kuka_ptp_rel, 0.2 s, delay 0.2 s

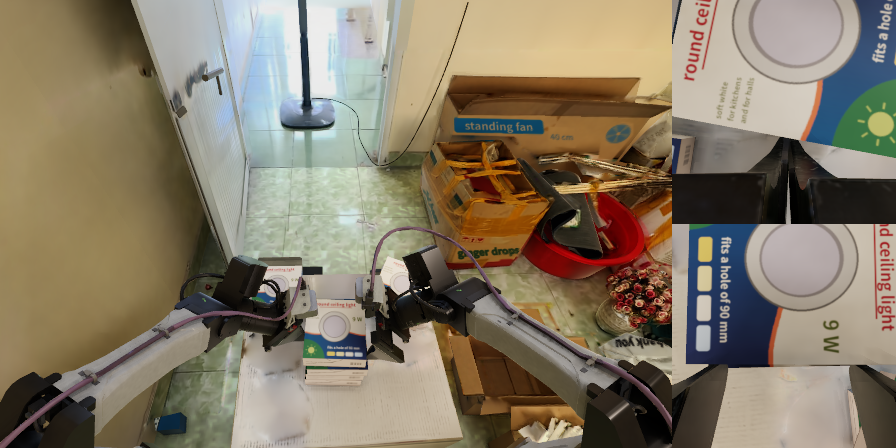R joints 27 84 58 -32 -45 -46, 248 -66 143, 1 80 -60, 100 -4 -4, 86. L joints -27 82 51 -22 42 39, 253 72 125, 10 -80 -60, -99 -14 3, 0. Camera -60 16 835, 66 -2 -75, -1 -100 2

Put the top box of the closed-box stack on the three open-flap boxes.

R: PTP_REL {A1 -1.59, A2 -0.92, A3 -0.06, A4 -4.29, A5 0.02, A6 -2.24}
R: GRIP(87.0)
L: PTP_REL {A1 1.71, A2 -0.26, A3 0.53, A4 -4.31, A5 0.32, A6 3.00}
